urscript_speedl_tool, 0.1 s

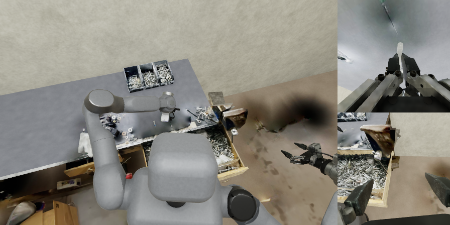R 621 948 387, -37 59 71, 89 0 46, 88. L 20 1134 704, 5 92 40, -99 0 13, 7. Camera 1181, 2 85 52, 100 -2 0

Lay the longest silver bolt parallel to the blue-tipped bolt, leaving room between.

speedl(in_tool([0.000, 0.000, 0.000, 0.00, 0.00, 0.00]), a=5) # right
rq_move(0) # right
speedl(in_tool([0.140, -0.010, -0.033, -0.19, 0.01, -0.38]), a=5) # left
rq_move(255) # left
